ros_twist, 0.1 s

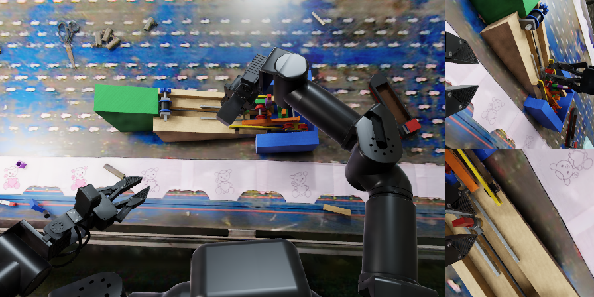R 527 40 114, 1 30 -96, 54 80 25, 26. L 270 281 203, 54 -55 -64, -71 -70 0, 29. Camera 153 -7 1102, 24 7 -97, 1 -100 -7

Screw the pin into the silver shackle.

right_twist: {linear: {x: -0.013, y: 0.002, z: -0.005}, angular: {x: 0.02, y: -0.07, z: 0.50}}
right_gripper: {position: 0.027}
left_twist: {linear: {x: 0.000, y: 0.000, z: 0.000}, angular: {x: 0.00, y: 0.00, z: 0.00}}
left_gripper: {position: 0.030}
